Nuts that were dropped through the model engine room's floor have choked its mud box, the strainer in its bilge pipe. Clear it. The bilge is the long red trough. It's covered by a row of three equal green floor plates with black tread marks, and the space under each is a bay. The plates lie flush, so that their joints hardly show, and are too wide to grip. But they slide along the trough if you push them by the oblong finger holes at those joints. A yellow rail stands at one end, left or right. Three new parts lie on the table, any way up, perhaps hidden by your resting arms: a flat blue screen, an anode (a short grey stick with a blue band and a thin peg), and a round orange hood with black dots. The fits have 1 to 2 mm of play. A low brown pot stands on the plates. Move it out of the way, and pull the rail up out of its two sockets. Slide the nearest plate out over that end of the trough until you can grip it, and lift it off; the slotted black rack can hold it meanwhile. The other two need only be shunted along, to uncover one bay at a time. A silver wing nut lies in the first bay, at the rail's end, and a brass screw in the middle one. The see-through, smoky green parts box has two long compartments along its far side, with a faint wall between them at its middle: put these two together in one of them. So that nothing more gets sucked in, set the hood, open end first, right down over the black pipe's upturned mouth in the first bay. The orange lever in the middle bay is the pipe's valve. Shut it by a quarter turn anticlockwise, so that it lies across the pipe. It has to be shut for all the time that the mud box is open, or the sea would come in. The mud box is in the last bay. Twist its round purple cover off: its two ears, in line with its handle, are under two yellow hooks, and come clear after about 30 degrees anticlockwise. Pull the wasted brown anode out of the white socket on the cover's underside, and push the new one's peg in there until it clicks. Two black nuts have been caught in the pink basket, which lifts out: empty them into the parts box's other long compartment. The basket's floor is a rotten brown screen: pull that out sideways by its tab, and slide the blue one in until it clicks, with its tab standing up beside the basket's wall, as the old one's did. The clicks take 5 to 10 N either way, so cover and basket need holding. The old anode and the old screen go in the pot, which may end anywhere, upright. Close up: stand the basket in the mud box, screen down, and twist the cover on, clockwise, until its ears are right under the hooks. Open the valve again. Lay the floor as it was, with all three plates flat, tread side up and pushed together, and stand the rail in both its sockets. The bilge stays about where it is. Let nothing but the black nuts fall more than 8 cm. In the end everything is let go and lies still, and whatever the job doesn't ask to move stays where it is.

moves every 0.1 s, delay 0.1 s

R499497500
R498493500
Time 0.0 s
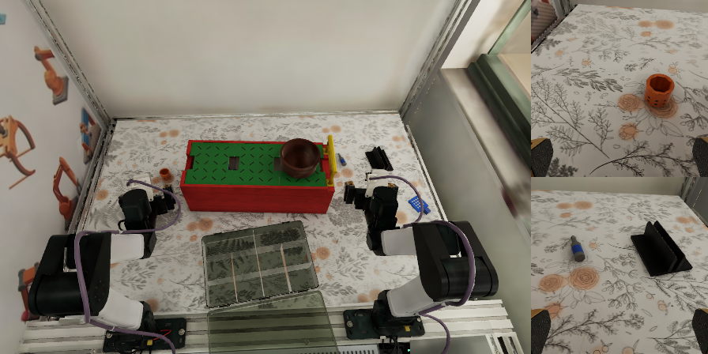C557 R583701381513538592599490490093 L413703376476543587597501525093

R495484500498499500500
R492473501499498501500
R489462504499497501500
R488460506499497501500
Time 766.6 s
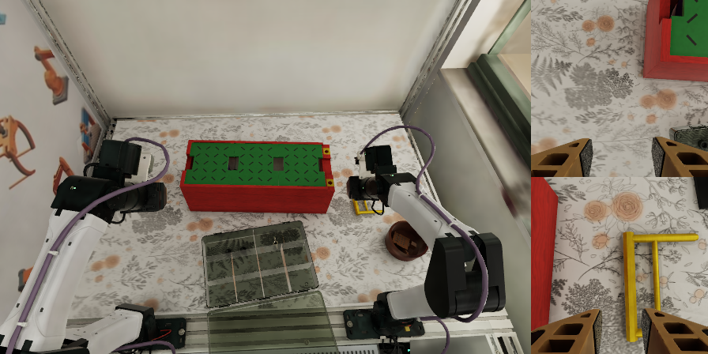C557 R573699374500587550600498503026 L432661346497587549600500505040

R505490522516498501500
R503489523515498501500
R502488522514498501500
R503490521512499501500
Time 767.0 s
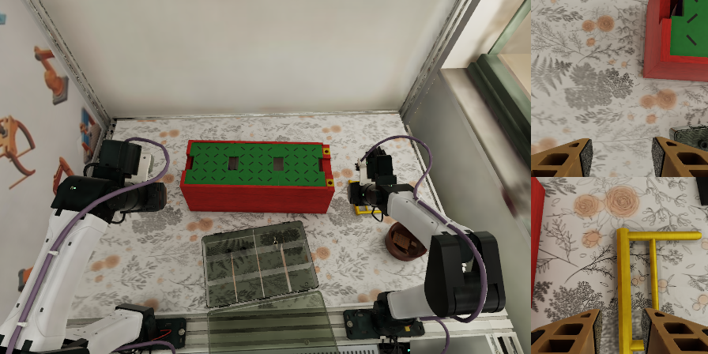C557 R574704374500584555600497504026 L432661346497587549600500505040

R503492519511499502500
R503491519510499502500
R502491518510499502500
R501488518510499502500
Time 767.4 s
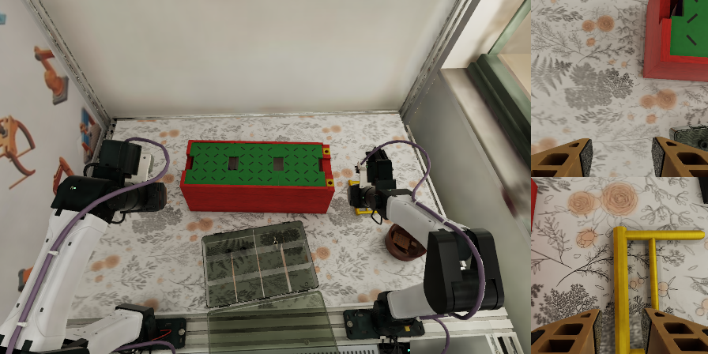C557 R575707375500583556600497504026 L432661346497587549600500505040

R501488518509499501500
R501489518509499501500
R501488518509499502500
R502486516509499502500
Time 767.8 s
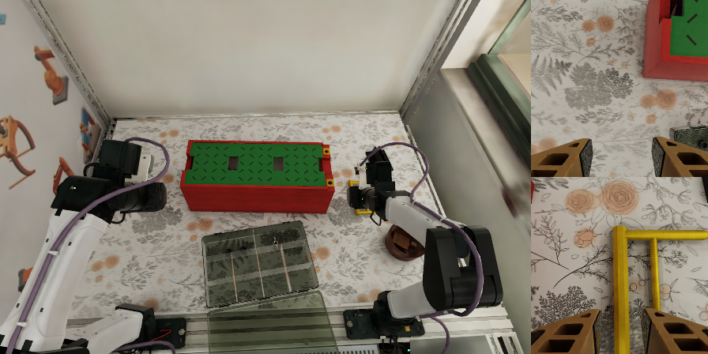C557 R575709375500583556600497505026 L432661346497587549600500505040

R502484517509499502500
R501483517509499502500
R500482517509499502500
R500483516508499502500
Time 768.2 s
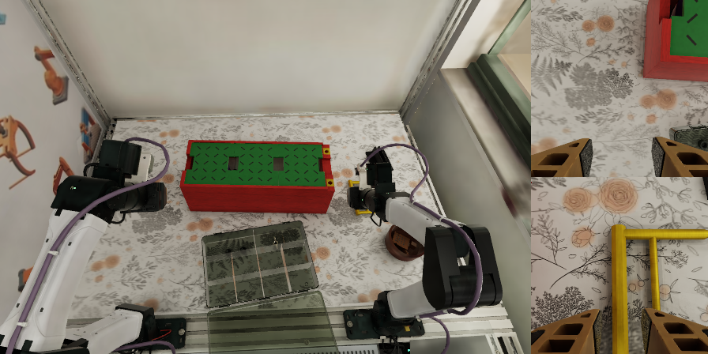C557 R575709375500582557600497504026 L432661346497587549600500505040

R500483516508499501500
R500483516508499501500
R500483516508499502500
R500483516508499502500
R500483516508499502500
R500483516508499502500
R500483516508499501500
R500484515507500501500
R500486513506500501500
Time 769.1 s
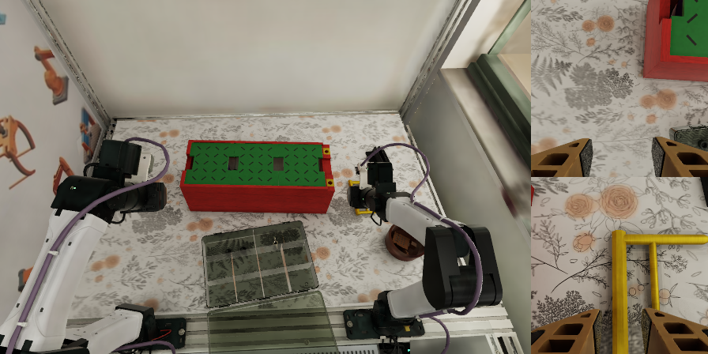C557 R575708376499581558600498505026 L432661346497587549600500505040

R500487511506500501500
R500487511506500501500
R500487511505500501500
R500488509505500501500
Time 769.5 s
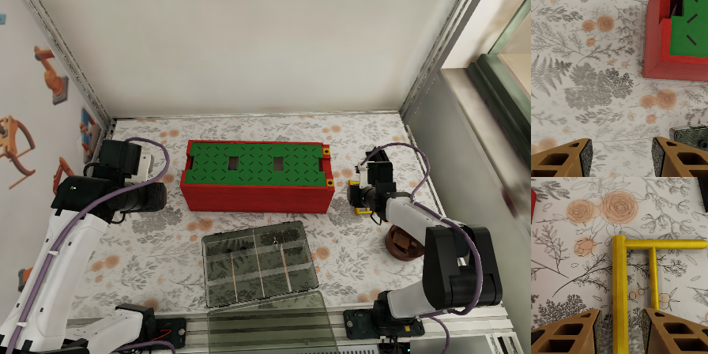C557 R575708377499581559600498505026 L432661346497587549600500505040

R500488509504500501500
R500488509504500501500
R501488509504500500500
R501488509504500500500
R501488509504500500500
R501488509504500500500
R501488509504500500500
R501488509504500501500
R500490508504500501500
R500493505
